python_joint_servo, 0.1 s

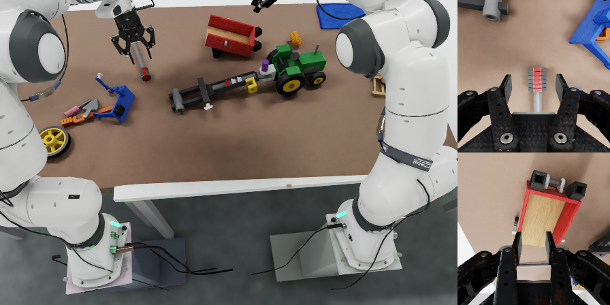R joints 20 36 -10 -71 33 108 86, 700 -133 166, -4 43 -90, -99 -12 -2, 33. L joints -9 22 -10 -97 -7 101 153, 550 273 91, -36 -13 -93, -31 95 -1, 58. Camera -235 17 914, 44 -3 -90, -6 -100 0
right.servo_j([0.343, 0.622, -0.172, -1.242, 0.577, 1.892, 1.498])
right.gripper.move(0.033)
left.servo_j([-0.152, 0.390, -0.169, -1.700, -0.128, 1.766, 2.665])
left.gripper.move(0.058)

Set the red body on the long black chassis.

right.servo_j([0.346, 0.654, -0.171, -1.209, 0.573, 1.889, 1.509])
